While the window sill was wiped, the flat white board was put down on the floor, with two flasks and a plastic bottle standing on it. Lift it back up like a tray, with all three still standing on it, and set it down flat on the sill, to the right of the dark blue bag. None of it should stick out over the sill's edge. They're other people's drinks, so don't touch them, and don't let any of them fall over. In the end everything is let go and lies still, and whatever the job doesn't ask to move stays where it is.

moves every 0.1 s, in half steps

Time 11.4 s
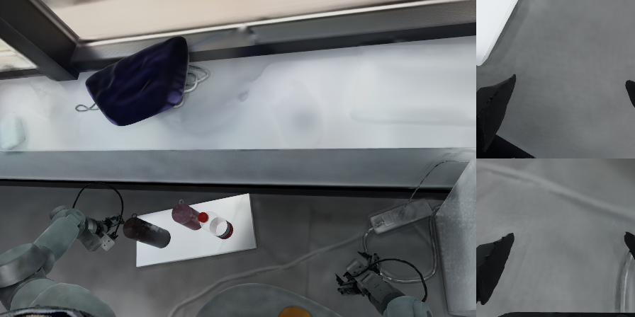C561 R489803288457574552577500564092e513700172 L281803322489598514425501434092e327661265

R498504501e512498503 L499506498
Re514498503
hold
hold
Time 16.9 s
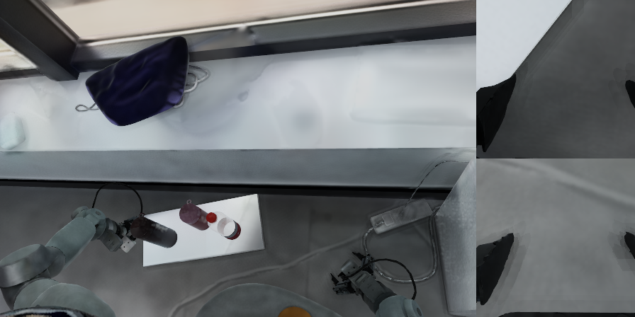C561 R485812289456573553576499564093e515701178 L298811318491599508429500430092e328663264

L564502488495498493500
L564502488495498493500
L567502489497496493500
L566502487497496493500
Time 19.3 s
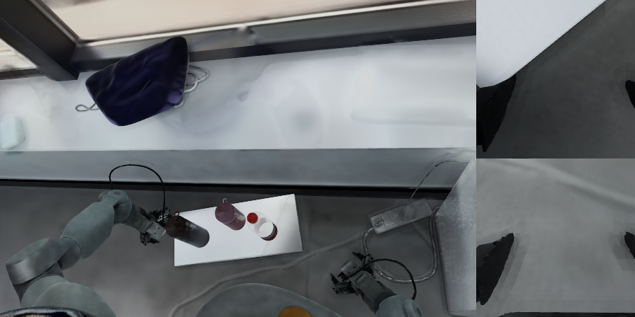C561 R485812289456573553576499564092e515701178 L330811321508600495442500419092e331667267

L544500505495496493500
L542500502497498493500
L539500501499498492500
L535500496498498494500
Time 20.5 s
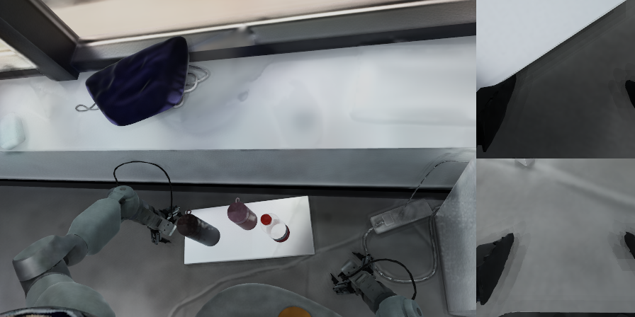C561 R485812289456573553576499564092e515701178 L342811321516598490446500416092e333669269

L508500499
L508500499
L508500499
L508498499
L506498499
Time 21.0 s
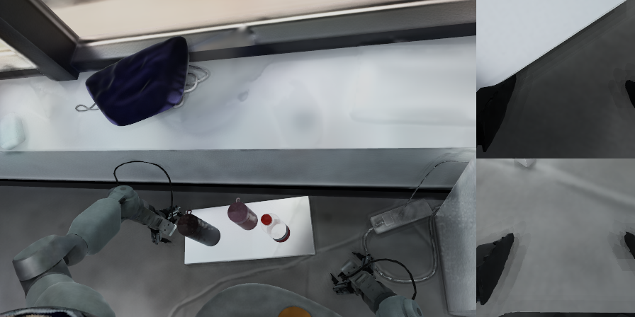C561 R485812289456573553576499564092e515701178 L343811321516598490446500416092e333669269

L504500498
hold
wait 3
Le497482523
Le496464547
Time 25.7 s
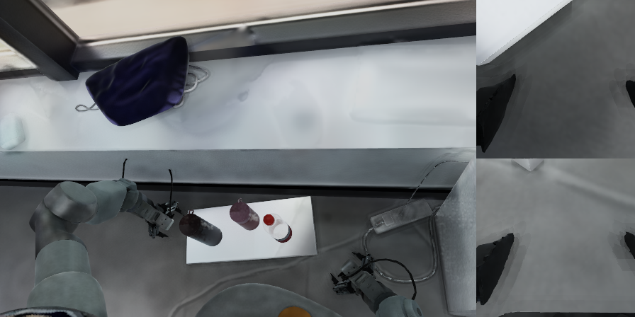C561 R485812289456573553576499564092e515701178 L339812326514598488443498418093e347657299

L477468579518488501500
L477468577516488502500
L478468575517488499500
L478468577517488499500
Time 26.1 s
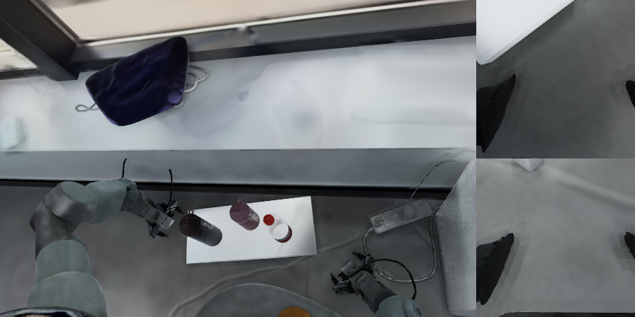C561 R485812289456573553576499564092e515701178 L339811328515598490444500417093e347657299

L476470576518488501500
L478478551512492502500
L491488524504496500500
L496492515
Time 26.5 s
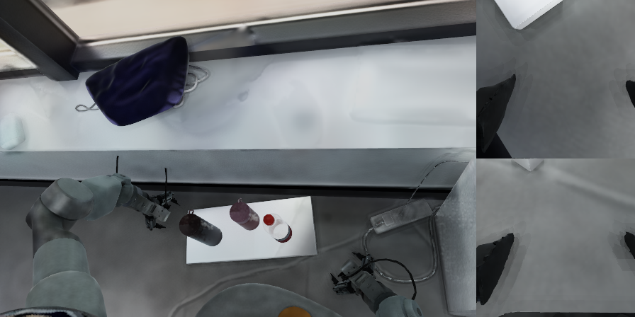C561 R485812289456573553576499564092e515701178 L336809335515599495447504416093e346655300

L496496511
L496498506
L497498503
L501500502
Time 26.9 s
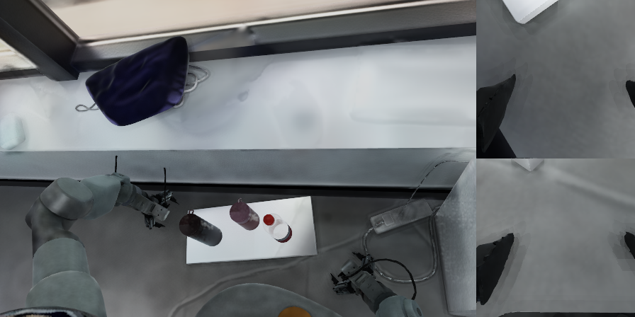C561 R485812289456573553576499564092e515701178 L336808336514599496447504415093e347655300

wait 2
L510504498497500497500
L520510496494502496500
L531512491491504495500
L537510491491502495500
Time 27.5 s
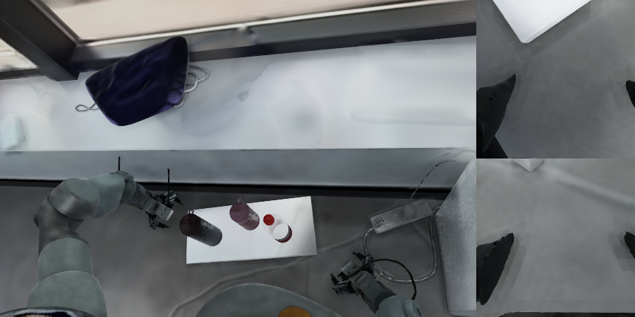C561 R485812289456573553576499564092e515701178 L340809334517598492446503416093e349658300

L540508492494502496500
L545508487493502494500
L546508487494502496500
L545506487
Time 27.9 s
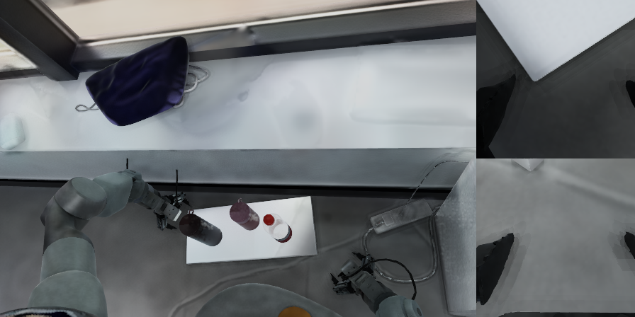C561 R485812289456573553576499564092e515701178 L349811332520597488445500416093e351659302

L539504483
L537502480
L529502481
L527502486
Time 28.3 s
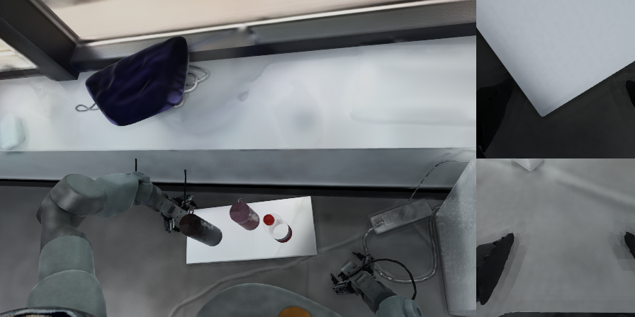C561 R485812289456573553576499564092e515701178 L355812330520597487445500416093e351657303

L524502490
L525500493e491496495
L526500489e489496494
L530500485500498496500
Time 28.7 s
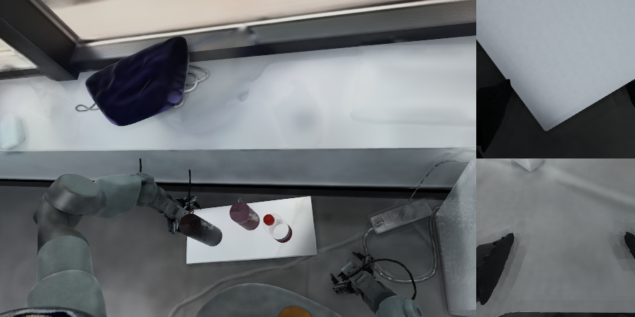C561 R485812289456573553576499564092e515701178 L358812329519597488445500416093e349655302

L541500478
L544500477498498496500
L548500475
L548498475498498496500
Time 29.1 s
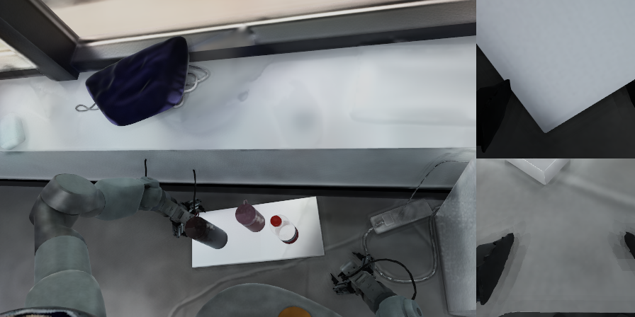C561 R485812289456573553576499564092e515701178 L364812325519597488447500415093e348654302

L548498475
L548500475498498496500
L548500475
L548498475498498496500
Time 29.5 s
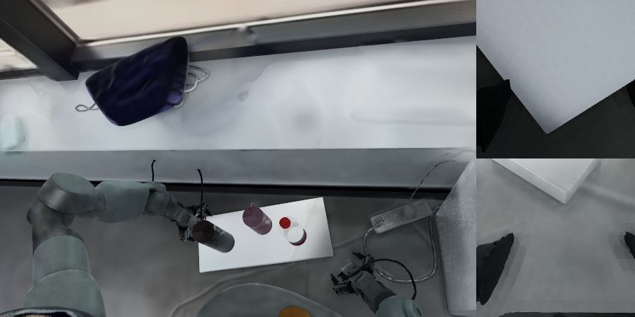C561 R485812289456573553576499564092e515701178 L370812321519597488448500415093e348653302

L536498482
L531498487
L528498488501498497500
L529498487
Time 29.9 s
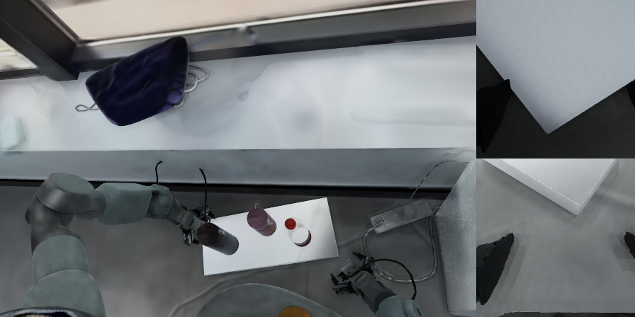C561 R485812289456573553576499564092e515701178 L373812318520597489449500414093e347652302

L526498489
L525498492
L523498492
L527498491
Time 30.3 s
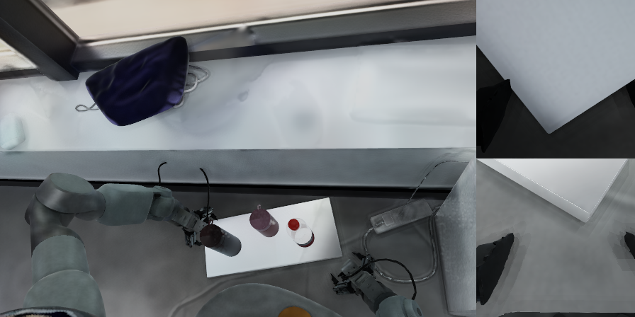C561 R485812289456573553576499564092e515701178 L376812317520597489449500414093e347652302

L525500492498498496500
L523500492
L519500494
L519498494
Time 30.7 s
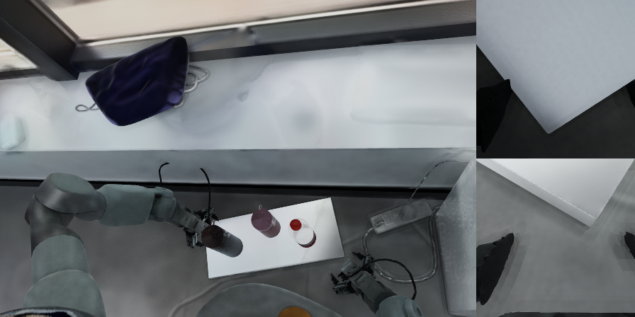C561 R485812289456573553576499564092e515701178 L377812317520597489450500413093e347652302

L517498495
L517500495
L514500498
L514500498
L514500498
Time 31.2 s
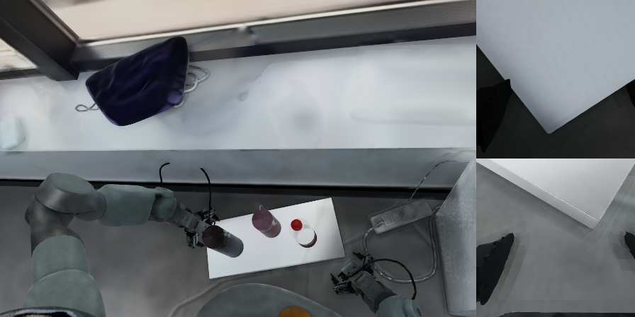C561 R485812289456573553576499564092e515701178 L377812316521597488450500413093e347652302

L512500497
L508500499
L508500499
L506500499
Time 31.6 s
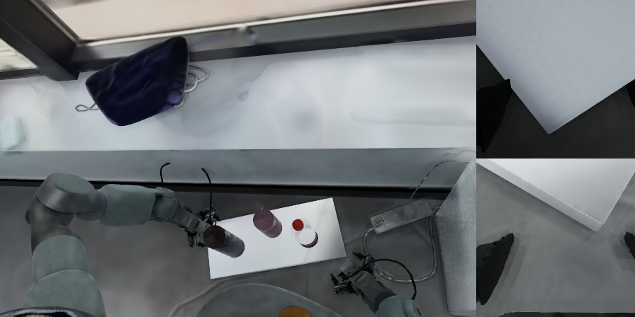C561 R485812289456573553576499564092e515701178 L378812316521597488450501413093e347652302

L504500498
hold
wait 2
R496500511
R493502520497500499500 L497500499500496500500
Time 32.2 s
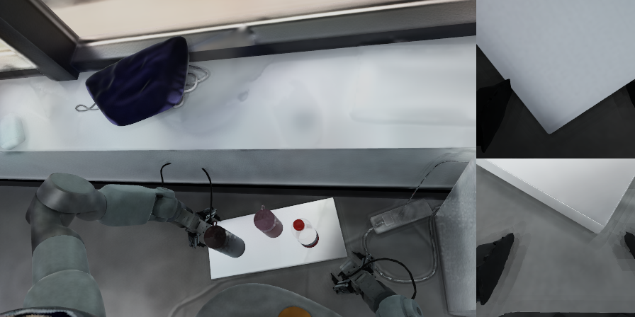C561 R485812290457573552577499564092e515701179 L379812316522597488450501413093e347652302

R488500527 L496500500
R486498528 L494500501501496502500
R489502524497500499500 L492500501501494502500
R489502524e509502527 L489500500
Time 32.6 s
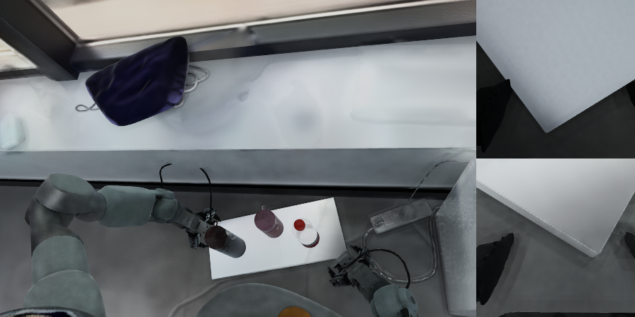C561 R483812295457574551577500564092e514702183 L379812316522597489453501412093e347652302

R488500527497500499500e512502528 L489500500501496502500
R491504524 L489500500499494503500
R492498521 L491500495
R489494515 L493502490498500501500
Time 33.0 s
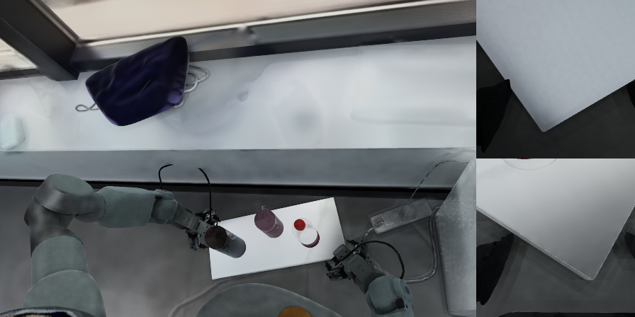C561 R481812299458575550577500564092e515703187 L379812315522597489455500411093e347652302

R484494509503500501500 L501500491
R477492508 L508500494
R469492504503498503500e508498503 L520496496498502496500
R468492503502496506500e511498506 L529494496498502494500
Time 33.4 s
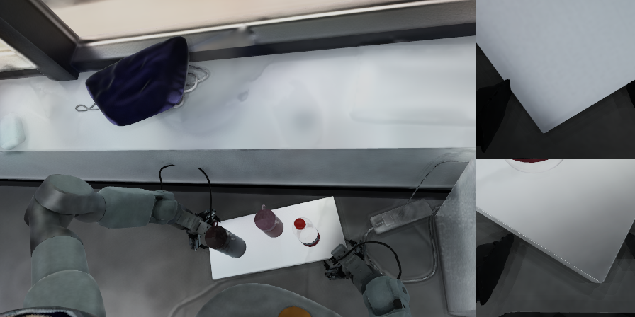C561 R480812299458575551577500564093e516703187 L379812315522597489455500411093e346652302

R463490501501494506500 L538492497499502492500
R456490499501494506500 L545492498498500490500
R454488498501494508500 L549492498498500490500
R452488499501494508500 L552490499498500490500
R449488498501494508500 L556490500499500487500
R445486498501494508500e507498506 L561488500499502487500
R442486497502494510500e507498506 L565488500499502487500
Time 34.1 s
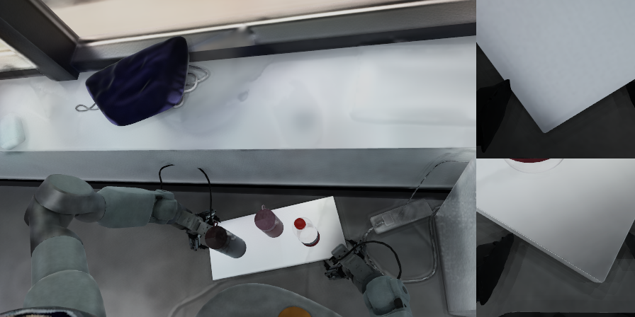C561 R480812299458575551577500563093e517702188 L379812315522597489455500411093e347652302

R438486498502492510500 L570486501498500486500
R436486499502490510500 L572486500498500486500
R437486496502492510500 L570486501498502486500
R437486496502492510500 L570486501498502486500
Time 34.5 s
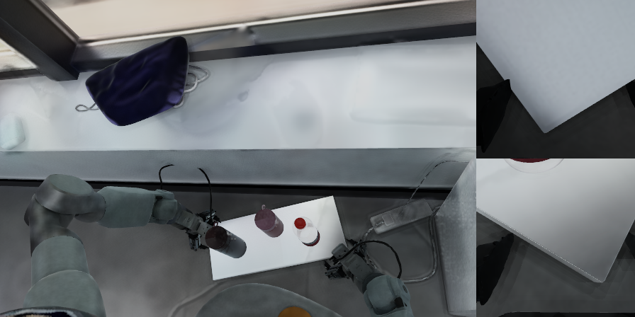C561 R480812300458575551577500564093e519702188 L379812314522597489455500410093e347652302

R437486496502492510500 L570488501500502485500
R437486494502492510500 L570488501500502485500
R437486494501492508500 L570488501500502485500
R437486494501492508500 L570488501498502486500
R437484496502492510500 L570488501498502486500
R437486494502492510500 L570488501500502485500
R437486494502492510500 L570488501500502485500
R427480497503492512500 L579484501499502483500
R419474498504490514500 L590480503498502481500
R419468500506490513500 L592480502498502481500
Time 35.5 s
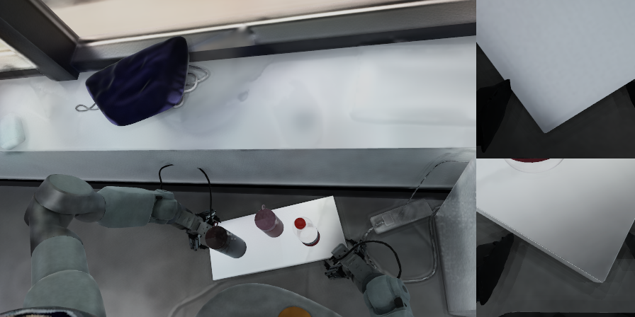C561 R480812300458575551577500563093e519702188 L379812314522597488455500411093e346652302

R419464504506492515500 L594478501500502480500
R421460503506492515500 L594474501500502480500
R421456503506492515500e502498495 L594470501501502482500
R421452503506492515500e506498493 L594466501499502483500
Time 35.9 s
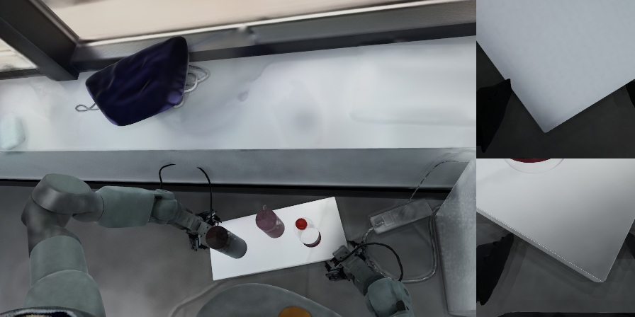C561 R481811298459575552578500562093e520701186 L381810314523597488454500411093e346651302

R418450502506490513500 L593464499499502483500
R416448503506490513500 L589464499499502483500
R413448500506490515500 L587464495499502483500
R414456502506490515500 L585472496499502483500
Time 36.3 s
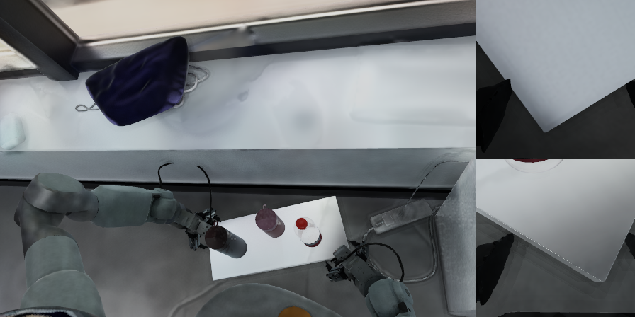C561 R482807298459575552578499562093e522700184 L381807314523597489454500411093e344648301

R415464504504490515500 L587478500498502481500
R415468504504490515500 L587480500498502481500
R413468505504490515500 L587480500499502483500
R413466505504490515500 L585480501499502483500
R413466505504490515500 L587480500498502481500
R413466505506490515500 L585480501498502481500
R413466505506490515500 L585480501499502483500
R413464505504490515500 L583480501499502483500
R415462504505490517500 L581478500499502483500
R414456502507490517500 L581470500499502483500
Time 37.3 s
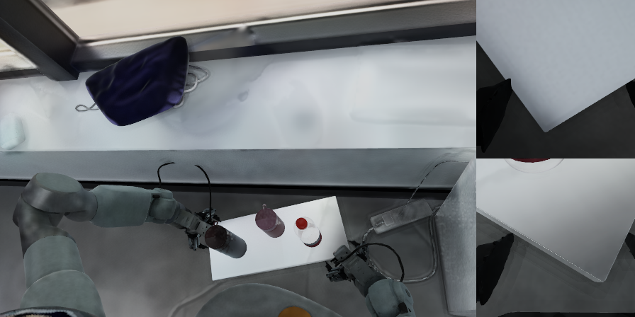C561 R482807298459575552578499562093e523700183 L381806314523597489454500411093e343647301

R416450501507490517500 L581462500497502484500
R416436501508490518500 L577452502498502486500
R418428501508490518500 L577444502500504485500
R418418496510492518500 L574434501500504485500
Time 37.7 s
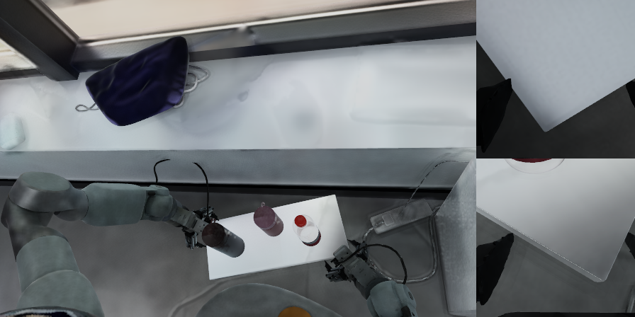C561 R482800297458573554579499562093e524699179 L381799314522597488454500411093e340642300

R416412492511492519500 L570426501500504485500
R420402491511494521500 L570418501500506485500
R424396489513494520500 L570412505500508485500
R426390490512494519500 L568406506500508485500
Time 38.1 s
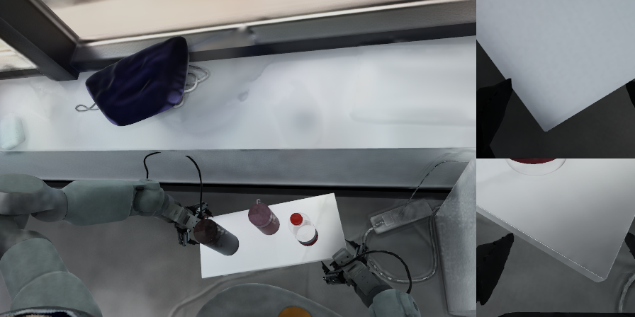C561 R481787295456568558580500560093e526695171 L380786314522597487451499413093e333633296

R429388491512496519500 L566404507501508487500
R435384495515496520500 L567402508501508487500
R439384494515496520500 L567402510501508487500
R442384497514496518500e489486459 L567402510501508487500
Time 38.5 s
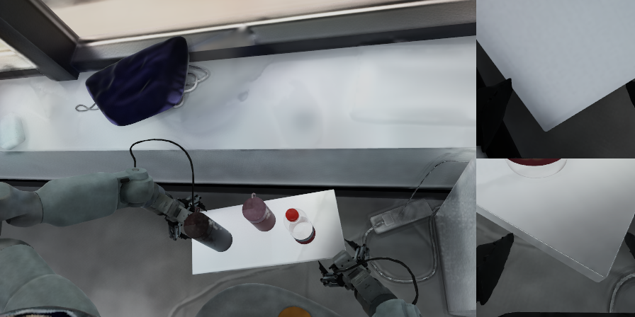C561 R480771294455563564582500558093e528691162 L381770316521597486449499414093e326625289

R445384498514496518500e486488462 L566402511502508488500
R445382499514494518500 L565402509502508488500
R449382498514494518500 L563402510502508488500
R449382498514494518500 L562404508502508488500
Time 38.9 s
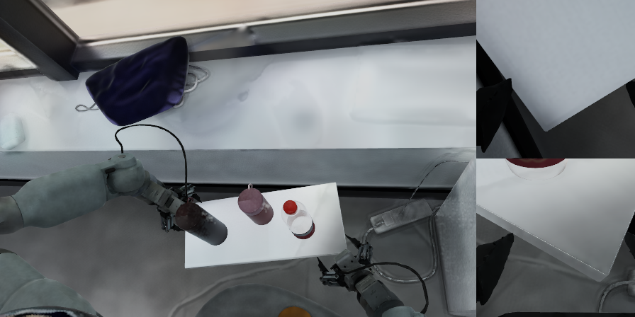C561 R482755294454557569583500555093e529688156 L383754318520597486446499416093e321620281

R451384497513494516500 L561404506502508488500
R455384497513494516500 L559404505502508488500
R457382497514494518500 L558404503500508489500
R460384493513494516500e492488477 L558406499501506491500
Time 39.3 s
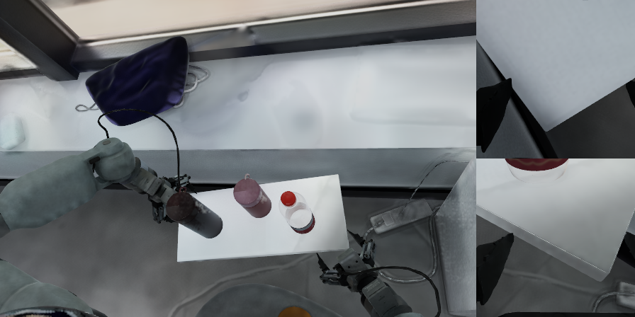C561 R484738294454551573584500554093e530684151 L386738321520597486444499417093e318618275

R464386492513492514500e492488477 L559408494501506491500
R465384493513492516500 L555408492500506489500
R466384493513492516500 L555408492500506489500
R471388493515492515500 L556410493499506492500
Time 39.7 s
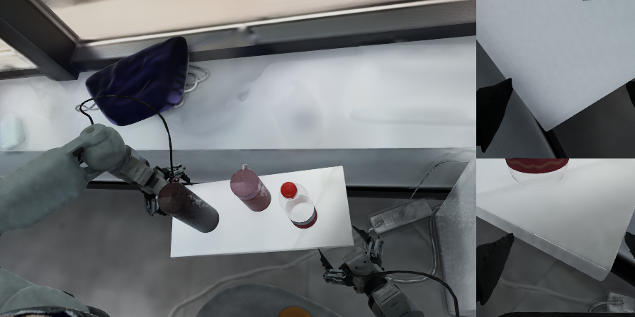C561 R487722294453545576585501552093e531681147 L389722321520597486443500418093e317617271

R474388496515492515500 L558412497499506492500
R477392512514492513500 L560416513499506492500
R480398524514492513500 L563422530499506494500
R479416537514492512500 L563442545501506493500
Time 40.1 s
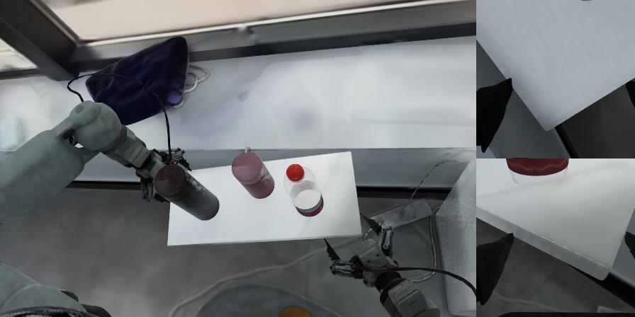C561 R492709298453539579586500551093e532681148 L395708327519597486442500419093e319618275

R472432542512492512500 L557458552499506492500
R466446538510492513500 L550468546497506493500
R463460540509492511500 L552474550499506492500
R462464544509492511500 L552478556499506492500
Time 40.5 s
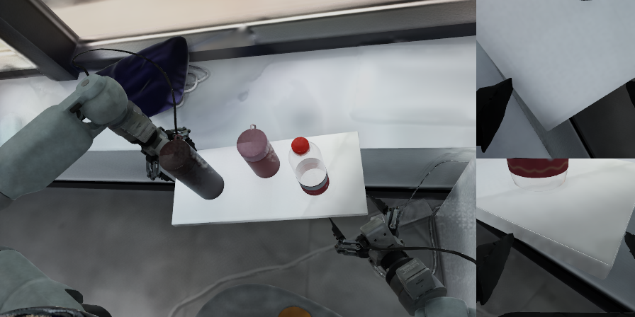C561 R496704308454536581587500549093e533686157 L400705339519597486440500420093e324619286

R462466543507490512500 L551478554499506492500
R460470543507490510500 L554480555501506491500
R457472547507492510500 L556482559501506491500
R455474543507492510500 L555480557498506490500
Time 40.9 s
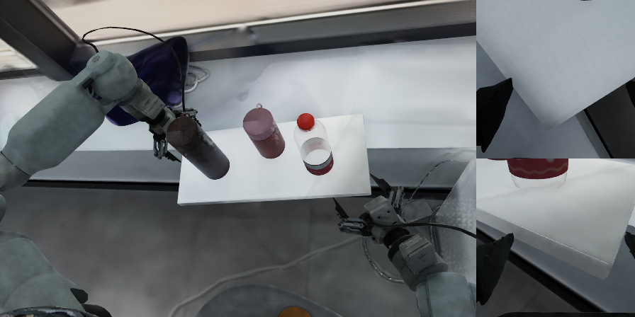C561 R499703318456534583588500547093e534690166 L403704351518597486438500422093e330619295

R454474546507492510500 L556480559498506490500
R455474548508492509500 L559482562500506489500e551480554
R454476546508490509500 L560482559500506489500e552476550
R451476547507490510500e502512556 L560482559500506489500
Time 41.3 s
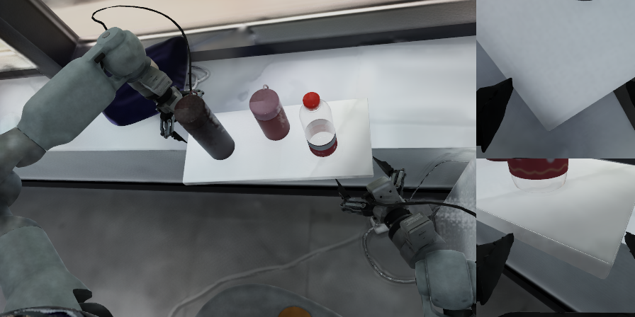C561 R502704330458533585590500545093e533694176 L407704366519597485435501424093e340617305

R450474550508490509500e501512558 L562484563500506489500
R446474543508490509500 L560484555500504489500
R445478543506490508500 L560486555500504489500
R442478549508490508500 L564488562500504489500e572478545
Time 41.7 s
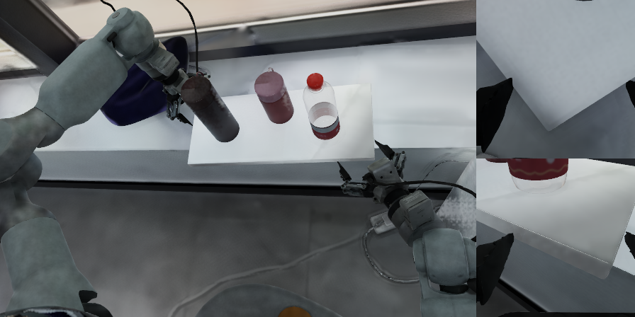C561 R504704340460532586591500542093e534696186 L410705378518597484433501426093e351617313

R443476540508490508500 L564486549500504489500e565474540
R442478538508490509500 L564486549502504488500
R441478540508490509500 L568488551501504487500
R439480530506488508500 L564488538500504489500
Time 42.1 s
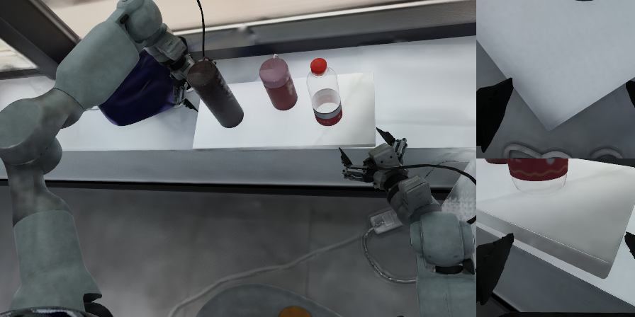C561 R506706348462531587592501540093e532697193 L413707389518597484432501427093e363615320

R437480525508488508500 L564490532502502488500e555490522
R436480523508488508500 L565490529501502487500e554490520
R434480519508488508500e497502528 L564490527502502488500
R434474513508488508500e499500522 L562486517501502487500
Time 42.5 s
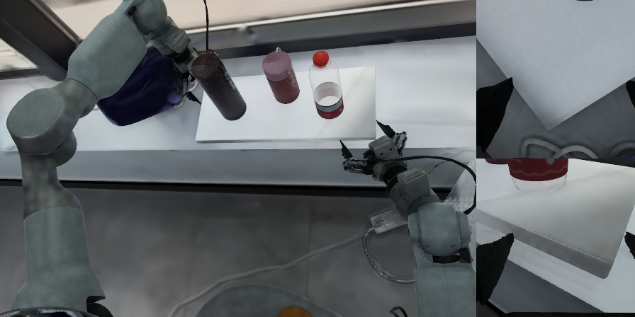C561 R506708353463530588592501539093e532697197 L414708394518597485431502428093e371615323

R431478508508486508500 L560492509499502487500
R433478507507486506500 L562494508499502487500
R435480506507486506500 L565490509501502487500e537492510
R433478505508486508500 L562488508501502487500e534488509
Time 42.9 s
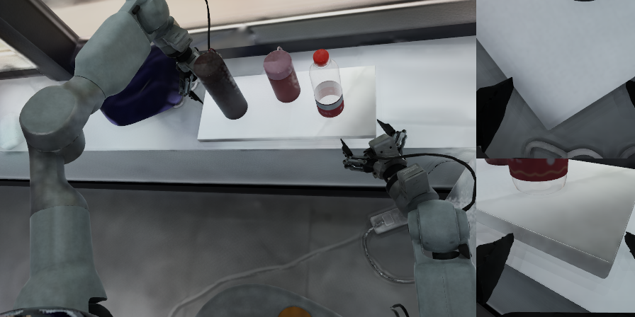C561 R507709355463530588592500539093e533697198 L415711396518597484431501428093e375616325

R432476503506486508500 L560486507502502488500
R429476502508486508500 L561488506502502488500
R429478502508486508500 L561492504501502487500
R430478499505486507500 L560492503501502487500
